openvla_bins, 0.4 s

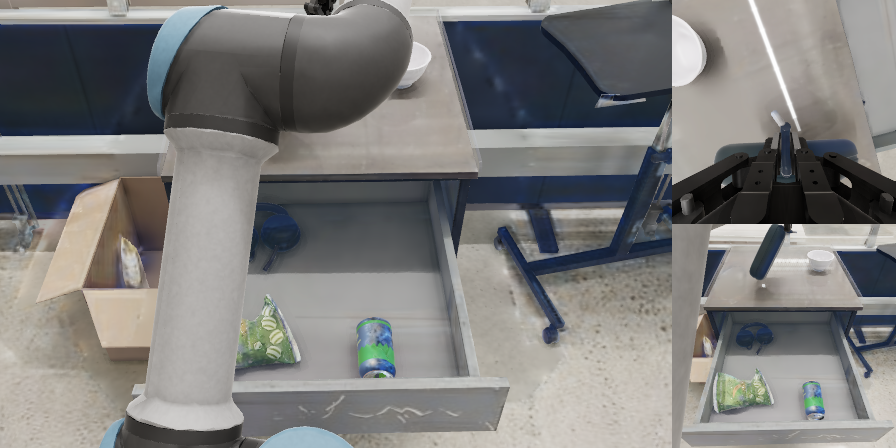R -22 -359 1216, 0 62 79, -32 75 -58, 9. Camera 829, 0 -72 -69

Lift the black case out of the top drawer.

168 150 129 124 121 134 0
